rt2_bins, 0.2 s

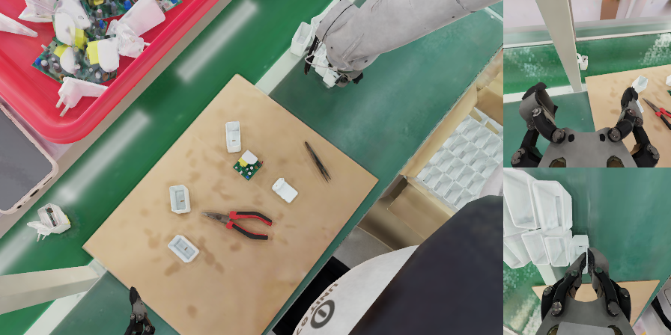R 328 -433 51, -1 -25 -97, -100 5 0, 1. L 355 249 184, 96 -13 -26, -14 -99 0, 120. Camera 232 -3 898, 13 -15 -98, -76 -65 0

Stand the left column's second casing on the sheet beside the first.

0 128 128 143 128 128 128 255 128 128 128 128 128 128 0
